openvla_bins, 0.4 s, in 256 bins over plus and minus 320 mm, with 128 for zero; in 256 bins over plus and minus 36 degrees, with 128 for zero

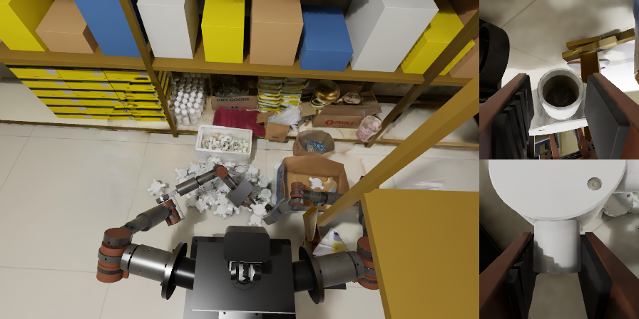R 152 301 1348, -37 39 84, 65 -54 53, 24. L 65 253 1397, 63 71 32, 63 -71 32, 30. Camera 1607, 2 -47 -88

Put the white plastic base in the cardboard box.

128 128 128 128 128 128 0 127 127 127 128 128 128 148
